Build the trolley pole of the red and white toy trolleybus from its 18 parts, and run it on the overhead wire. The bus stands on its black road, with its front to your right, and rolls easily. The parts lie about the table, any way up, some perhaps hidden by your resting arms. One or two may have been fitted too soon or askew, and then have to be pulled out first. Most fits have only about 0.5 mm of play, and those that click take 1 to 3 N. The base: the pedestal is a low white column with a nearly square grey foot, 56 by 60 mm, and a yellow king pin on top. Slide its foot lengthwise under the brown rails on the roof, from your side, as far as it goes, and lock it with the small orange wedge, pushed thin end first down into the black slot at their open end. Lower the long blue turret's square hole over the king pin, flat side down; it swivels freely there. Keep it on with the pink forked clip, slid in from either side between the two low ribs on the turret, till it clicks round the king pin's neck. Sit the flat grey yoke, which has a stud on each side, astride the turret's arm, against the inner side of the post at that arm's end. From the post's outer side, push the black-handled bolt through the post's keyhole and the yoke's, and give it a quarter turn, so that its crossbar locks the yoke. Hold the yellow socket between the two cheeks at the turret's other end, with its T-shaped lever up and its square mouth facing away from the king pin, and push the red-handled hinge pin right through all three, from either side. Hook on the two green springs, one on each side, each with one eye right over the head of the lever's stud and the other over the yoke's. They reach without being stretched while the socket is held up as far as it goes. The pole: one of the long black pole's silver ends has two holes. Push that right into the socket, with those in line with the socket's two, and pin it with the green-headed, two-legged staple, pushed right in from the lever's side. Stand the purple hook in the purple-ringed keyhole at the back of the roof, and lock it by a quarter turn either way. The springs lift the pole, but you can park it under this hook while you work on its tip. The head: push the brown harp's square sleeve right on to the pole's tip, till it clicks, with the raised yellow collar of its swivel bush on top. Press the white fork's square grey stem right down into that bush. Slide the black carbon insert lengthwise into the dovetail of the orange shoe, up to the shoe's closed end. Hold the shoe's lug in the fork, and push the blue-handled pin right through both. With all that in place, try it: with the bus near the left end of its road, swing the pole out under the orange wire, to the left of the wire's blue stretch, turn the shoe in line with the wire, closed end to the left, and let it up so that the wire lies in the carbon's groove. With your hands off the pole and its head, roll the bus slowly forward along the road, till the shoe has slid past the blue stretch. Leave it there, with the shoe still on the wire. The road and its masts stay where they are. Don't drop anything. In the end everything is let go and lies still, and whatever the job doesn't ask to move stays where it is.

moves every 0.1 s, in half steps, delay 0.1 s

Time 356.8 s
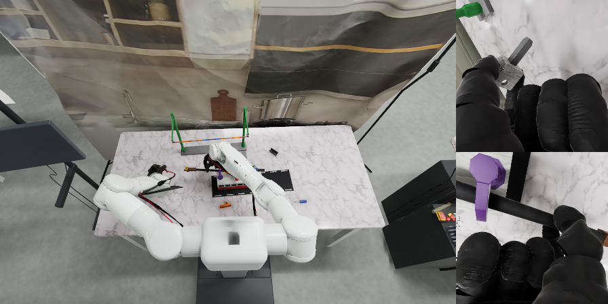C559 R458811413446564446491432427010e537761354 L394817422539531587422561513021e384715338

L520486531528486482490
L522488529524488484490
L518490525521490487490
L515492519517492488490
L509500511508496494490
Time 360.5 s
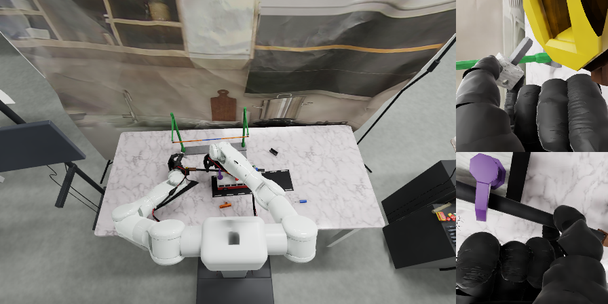C559 R458811413446564446491432427010e537761354 L420811438535485593444576533021e386755323

L344504464495474520490e667710314
L331510460493472521490e686710315
L317516454491468521490e706710317
L302522449489466523490e727708321
L289530445486462523490e747704326
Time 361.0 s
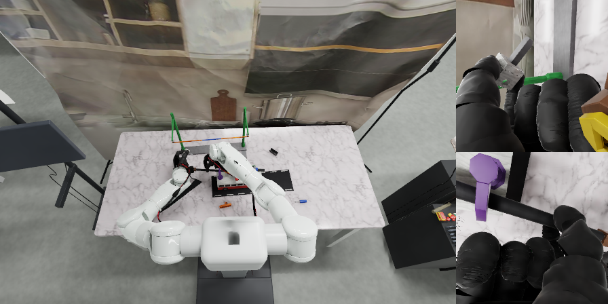C559 R458811413446564446491432427010e537761354 L428806441540481590447575539021e391763320

L281540437484460523490e767698335
L267552431481458526490e757684339
L252560426478454526490e746670345
L241570421475452526490e733656349
L232582415472450526490e720642357
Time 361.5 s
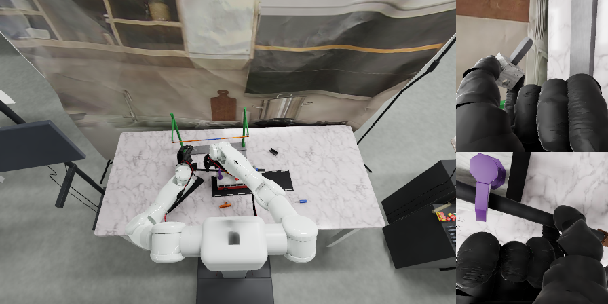C559 R458811413446564446491432427010e537761354 L435800445544475586451573547021e398771317

L225594408469448526490e708628361
L219606403467446526490e692616366
L216620397464444526490e677602373
L215630393460444525490e662590378
L216640389457444525490e642578384
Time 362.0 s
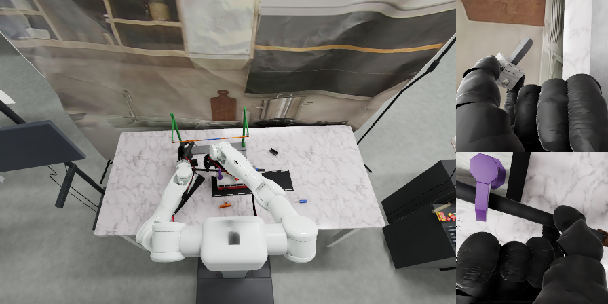C559 R458811413446564446491432427010e537761354 L437793448546470584451570552021e408779313

L222646386455444524490e625566390
L230650385457446522490e608554399
L243648387455450521490e590544406
L259644391457452519490e572536414
L276636393459456519490
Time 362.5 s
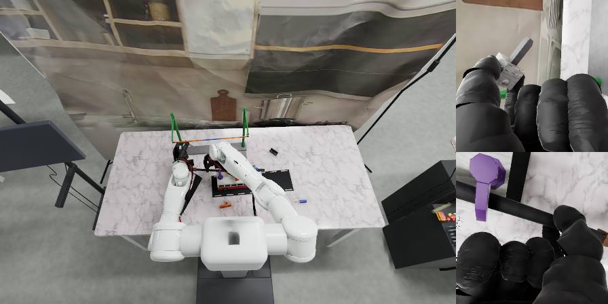C559 R458811413446564446491432427010e537761354 L428795447541472587447570548021e419785308

L297624400464460518490
L339586423474470519490e531514450
L367552442481478520490e533512465
L363560438479476516490
L361562436478476517490
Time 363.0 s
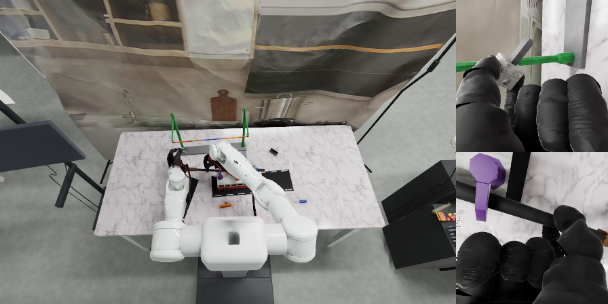C559 R458811413446564446491432427010e537761354 L419803442535479591443573538020e426788303

L364564436478476517490
L403548451483482512490
L433528466490488507490
L456512480496492504490
L474506489
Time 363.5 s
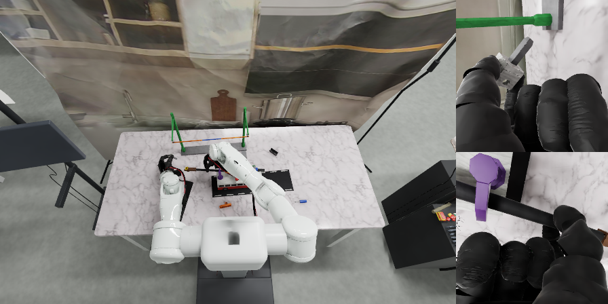C559 R458811413446564446491432427010e537761354 L404810435527489596435572526020e425788300

L486504495
L493504496
L494502497
hold
hold
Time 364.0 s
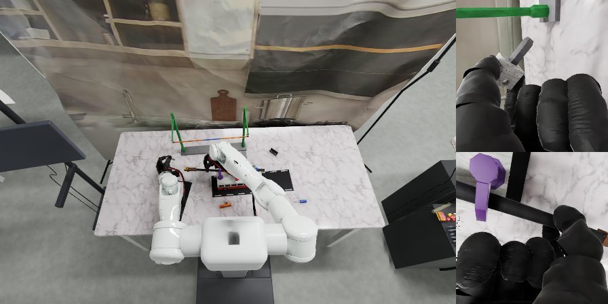C559 R458811413446564446491432427010e537761354 L402811434526490596434571525020e426789299

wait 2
L525478477500494511490
L550456454501490525490
L572446445501490528490
L571446443501490528490
L571448446502490527490
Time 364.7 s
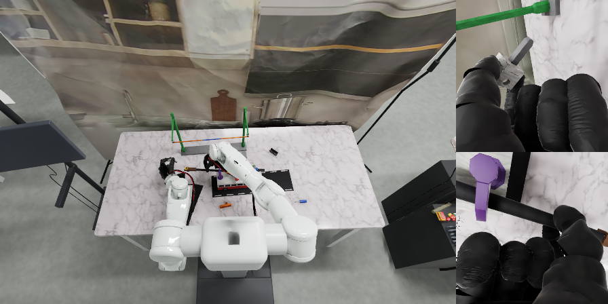C559 R458811413446564446491432427010e537761354 L409802425519495598420558518020e431790292

L570450448502490527490
L556470462502494518490
L541488478500498508490
L525496485499498507490
L518496490
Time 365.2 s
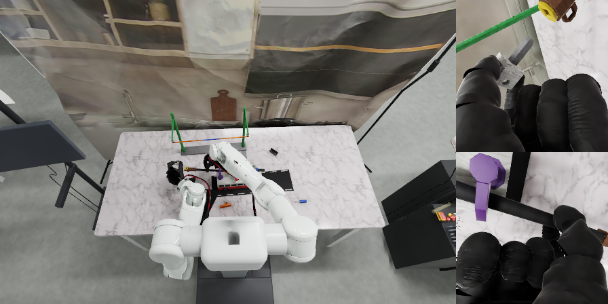C559 R458811413446564446491432427010e537761354 L421794415512497599410542512020e438790285

L513504495
L508510497
L508514500
L508516500
L508514500
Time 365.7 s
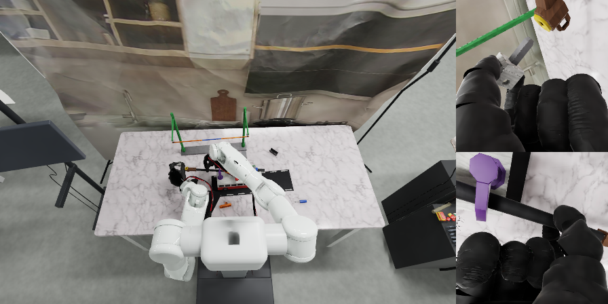C559 R458811413446564446491432427010e537761354 L423796414512497599410541512020e439790284

L506508500
L503504500
hold
hold
L504506498
L506510500500498497490
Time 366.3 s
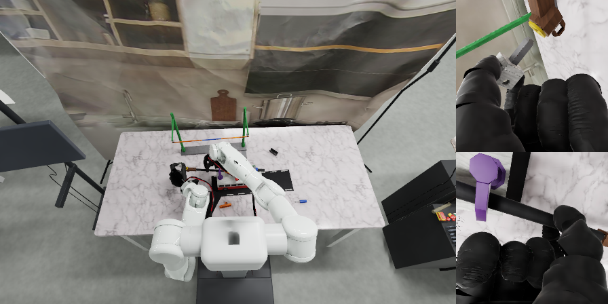C559 R458811413446564446491432427010e537761354 L424797414512497599410541512020e440790284

L506512500
L507510501
L507508501
L507508501
L503504503
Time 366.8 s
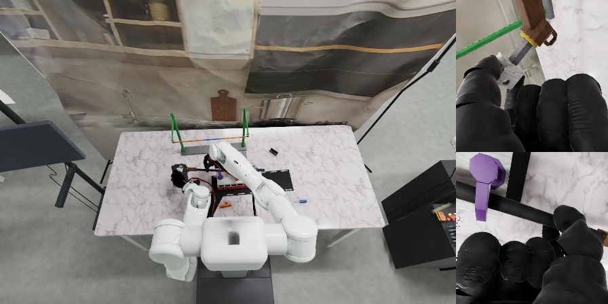C559 R458811413446564446491432427010e537761354 L426800414511497599410542511020e441790284

hold
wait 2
L503502500
L503506500501498499490
L504508498
L506512500
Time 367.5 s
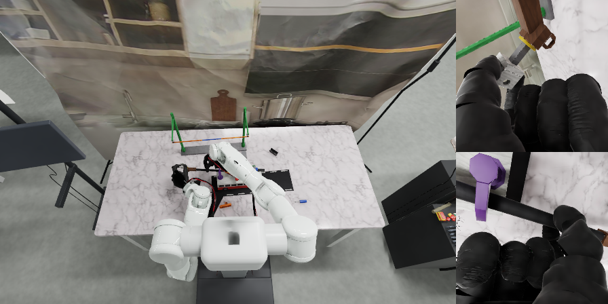C559 R458811413446564446491432427010e537761354 L426801414510497599410542511020e442790284

L506512500
L507514498
L504508498
L506508500
L506510500
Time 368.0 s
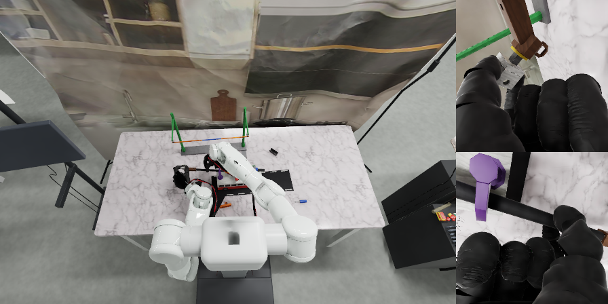C559 R458811413446564446491432427010e537761354 L427803413510496599410542511020e443790284

L504508501
L501504501
hold
L500498500500498500485
L500498500500498500485
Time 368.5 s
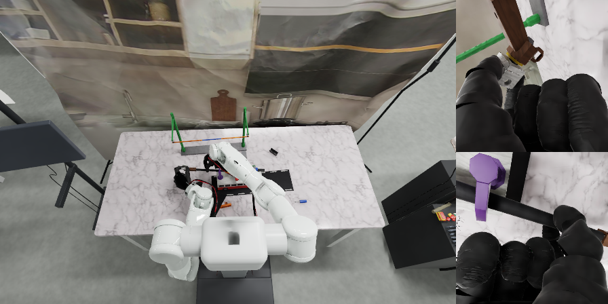C559 R458811413446564446491432427010e537761354 L428805413510497599410543510018e443790284

L501502501500500500486
L504508501
L506510500
L506510500
L506510500
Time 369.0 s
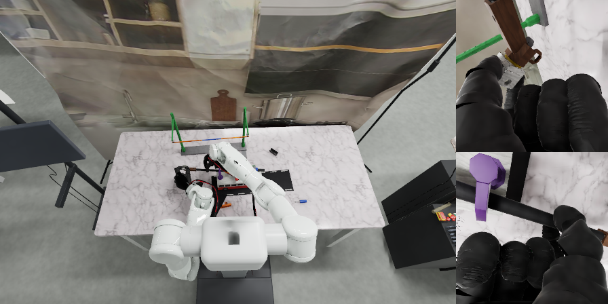C559 R458811413446564446491432427010e537761354 L428806414510496599410542510018e444790285

L506510500
L504508498
L504508498
L504508498
L504508498
L504506498
L504506498
L504506498
L504506498
L504506498
L503504500
L503504500
L503506500
L503506500
L503504500
L503504500
L503502500494488500490
L501500501489478500490
L501500501487474499490
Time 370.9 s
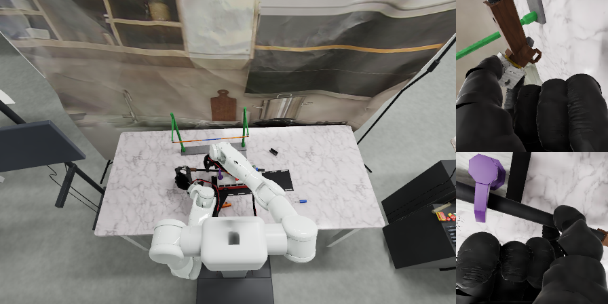C559 R458811413446564446491432428010e537761354 L429806413504499600409542504018e447790287

L500502503487474499490
L502502504486472497490
L502500504486472497490
L500500503493484499490
hold
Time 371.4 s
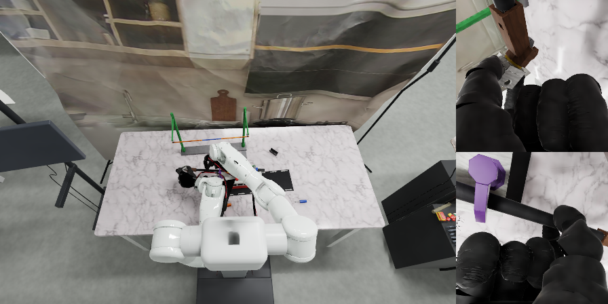C559 R458811413446564446491432428010e537761354 L429806413480510598411541478018e461788296

hold
hold
R499500501500500500518 L500502500500500497523
R499500501500500500518 L500502500501500499523
R500500500500500500510 L500500500500500500515
R507508501 L496494499
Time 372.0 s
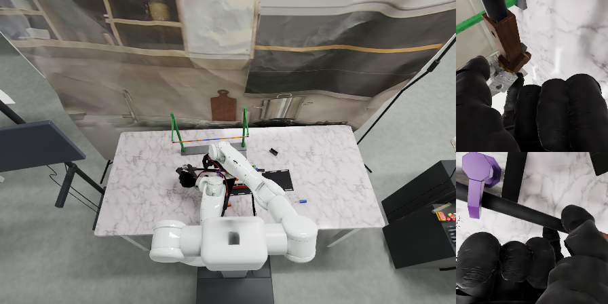C559 R456810413445564446492432427021e537761354 L429807414480511597412542477034e463787297

R507508501 L497494500
R506508500 L497496500
R504506498 L497496500
R503504500 L499496501
hold
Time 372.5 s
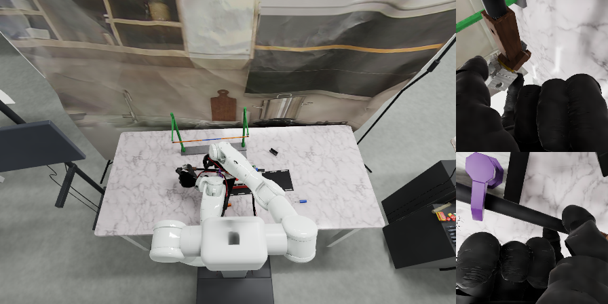C559 R457811413446564446492432428021e537761354 L429807414480511597412541477035e463787297

hold
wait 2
R500478500
R500458500503498500500
R511450503510502501500
R521452501513504501500
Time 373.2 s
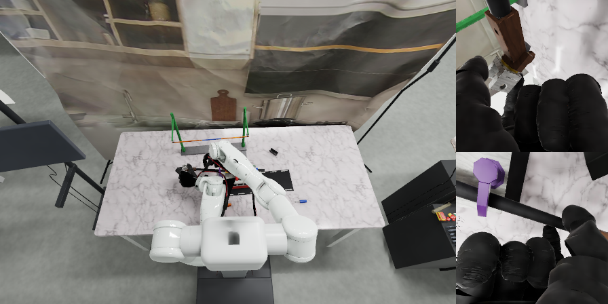C559 R458806413446565447491433427022e539761354 L429806414480511597412541477035e463787297

R541466498521506501505
R555472495531508502505
R563478492534510502506 L490482499
R562478490534510502505 L482462499
R564480494531510502506 L486458489503506500500
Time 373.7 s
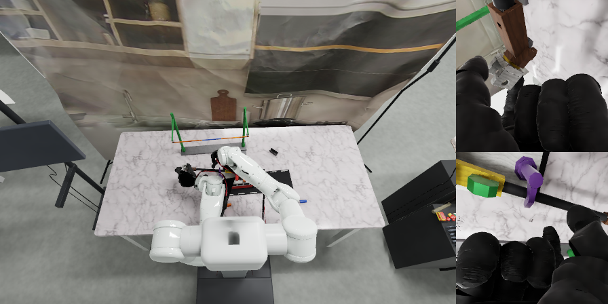C559 R471798414442575468485452414028e555768350 L428804414479511597412541477035e462788297

R566484500527510504500 L497466480503510503500
R544492500517506502500 L501484482500508503500
R545494508514508503500e523526461 L516492471502514504500
R557492516517512502500e524530451 L526494456502522507500
R557498513513512504500 L526498456499520507500
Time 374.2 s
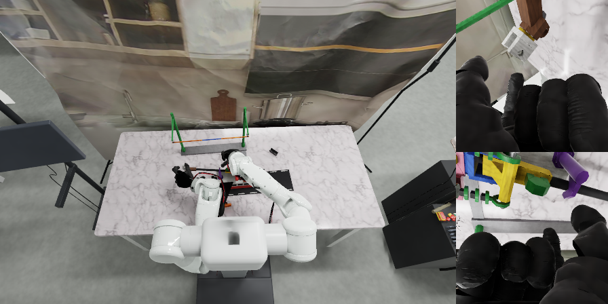C559 R485794415439579489478471407032e568774341 L428797409488508599409538486035e456789289

R556498517511510503500 L527498454500520508500
R561498523513512504500 L531498450500524508500
R566500524513512504500e522518457 L533502448500524508500
R564502523511512503500e516520454 L533502448500524508500
R567502525511514503500 L534502447500524508500
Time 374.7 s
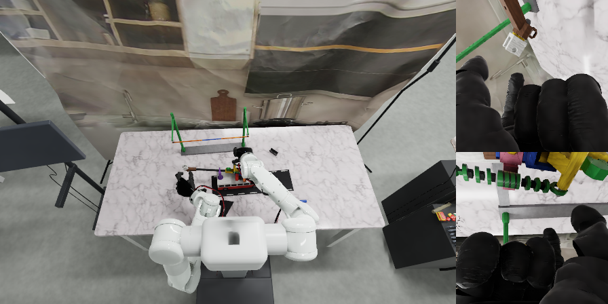C559 R500794421437577505469481407032e575778332 L435796397507507599405531505035e444787272

R568502527513514504500 L533500446500524508500
R567502525513514504500 L533502448500524508505
R570502525511514503500 L534504450499524510505e455466446
R567502525510512504500 L533504451497524509500e455464451
R568502527510512504500 L532510455496524507500
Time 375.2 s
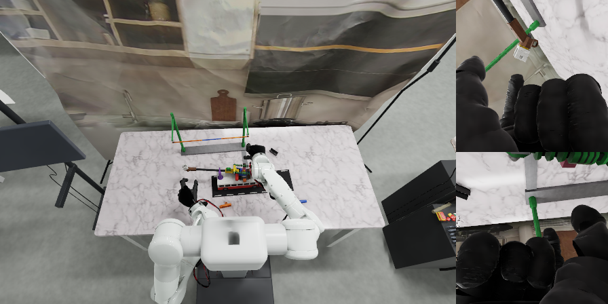C559 R517794428436574522459491409032e580780323 L443795385527508596406522525039e431780259

R571504527511514503500 L532512461497524509500
R570504525511514503500e502510469 L530514465497524509500
R568506524511514503500e499510472 L529518470496524510500
R570504525513514504500 L529520475497524511500
R567504525511514505500 L528522480496522510500
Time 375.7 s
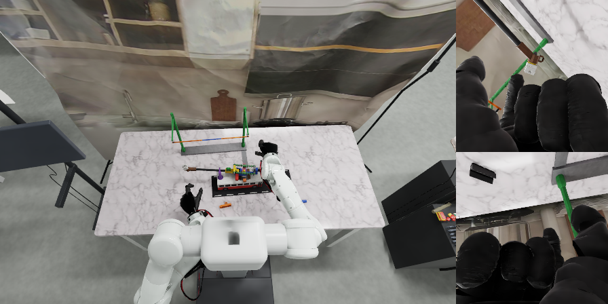C559 R534794435438569537449500414032e582782317 L450798377546512588411514544039e418773254

R570506525511514503500 L528530485495522511500
R570504528511514503500 L528532488495524511500
R567504525510514504500 L525532491495522511500
R566508527510514504500 L527532492493522513500
R567514528510514504500 L531536494493526513500
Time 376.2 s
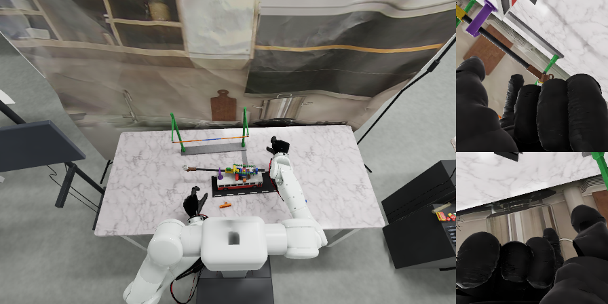C559 R551794442441562552439508421032e581782314 L456804374560521577421507560039e409769257

R557516524507512504500 L525530494495522511500
R549530524501510501500 L525534494495524514500
R544542529499510501500 L532540492493528516500
R532530522499508501500 L523528494496520510500
R517538519494504503506 L521524495496518510500
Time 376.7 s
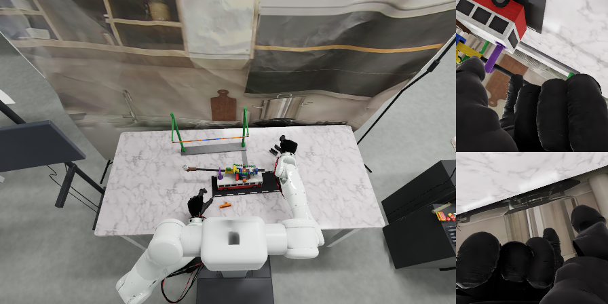C559 R563800449445559559432510427032e579783316 L464812373572532561435502576039e401768263

R510554524490504502506 L528532494495524514500
R509552520490504502500 L524530495496520510500
R500554517489502500500 L521528495496518510505
R498562520486500500500 L525530494495522511505
R493568519486500500500 L525530494495522511500
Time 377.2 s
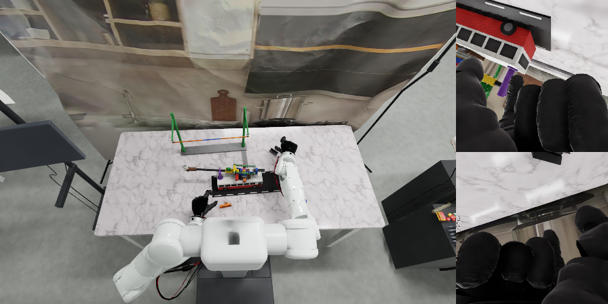C559 R566813454446564555430503429037e576782321 L470819371578541546449499586042e397768268

R496564518486500500507 L523528494496520513500
R495560517486500500507 L523526494496518510500
R497548514489502500500 L518522495496516507500
R495538511492500500500 L514518497496512507500
R497528509 L510514498497508506500
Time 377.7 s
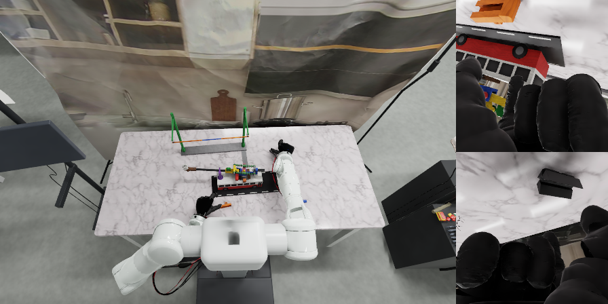C559 R565828458446570548430495429043e571780329 L475825370581550532464498593043e394768274

R499512504 L511516497497510506500
R499504501 L513518495497512506500
L511516497497510506500
L510514496499508504500
L510512496499510504500
